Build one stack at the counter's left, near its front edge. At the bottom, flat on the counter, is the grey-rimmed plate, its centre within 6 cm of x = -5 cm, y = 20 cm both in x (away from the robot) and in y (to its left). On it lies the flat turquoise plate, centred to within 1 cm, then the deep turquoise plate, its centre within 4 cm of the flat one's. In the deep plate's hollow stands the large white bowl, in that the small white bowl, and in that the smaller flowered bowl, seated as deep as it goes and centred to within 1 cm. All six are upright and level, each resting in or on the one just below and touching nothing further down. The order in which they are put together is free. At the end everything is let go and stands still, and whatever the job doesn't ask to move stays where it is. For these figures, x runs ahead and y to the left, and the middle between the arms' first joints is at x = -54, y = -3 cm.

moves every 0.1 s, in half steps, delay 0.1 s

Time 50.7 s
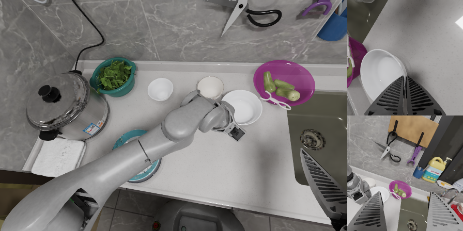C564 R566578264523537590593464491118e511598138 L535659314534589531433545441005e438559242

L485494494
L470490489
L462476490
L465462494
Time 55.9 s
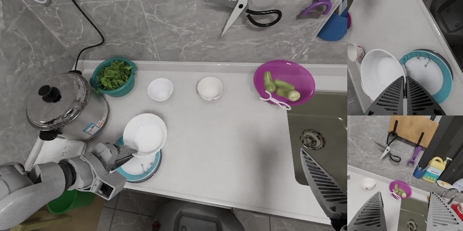C564 R566578264523537590593464491118e511598138 L445637278524589539447546429005e364536189

L405552436493494505495e476572388
L415560439492494503495
L450536467
L474540488
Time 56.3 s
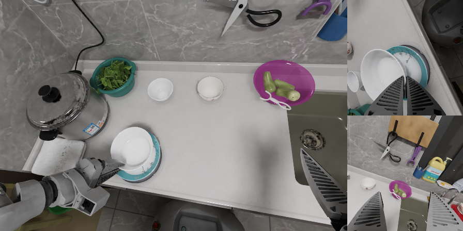C564 R566578264523537590593464491118e511598138 L432644268522591536449542425005e361544175

L484548503
L483540507
L484522513503500506495
L486514512503500506495e504522497
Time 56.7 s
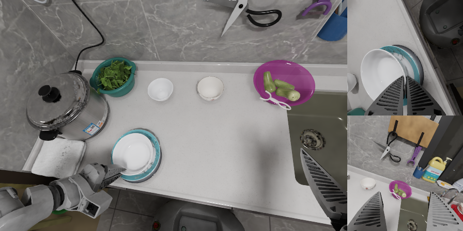C564 R566578264523537590593464491118e511598138 L431652266522591535449541425005e361546174

L486510514505500503495e503526491
L490502514505500503514
L489500510505500503512
L487500510503500504510
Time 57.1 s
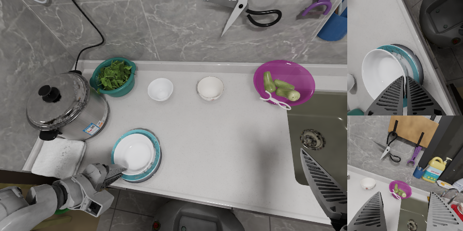C564 R566578264523537590593464491118e511598138 L431653267522591536449542425016e361549174

L487500508
L489502506
L490502504
L487484496
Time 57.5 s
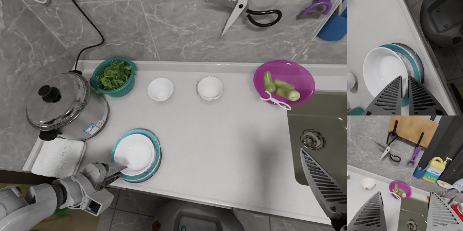C564 R566578264523537590593464491118e511598138 L431653268522591536449542425016e361549172

L484464486
L488454476
L491452471
L496442474
